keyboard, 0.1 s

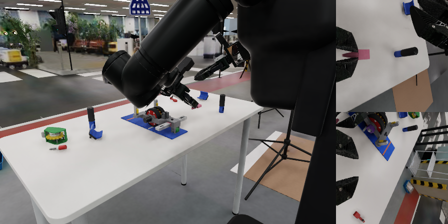R 138 216 1089, -82 56 15, 13 -7 99, 36. L 120 318 976, 55 64 53, 61 13 -78, 12. Camera 403, 0 34 94, 100 0 0

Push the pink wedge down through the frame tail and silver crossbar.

R> a2 s9 q3 j1 L> a10 r9 s7 i3 x12
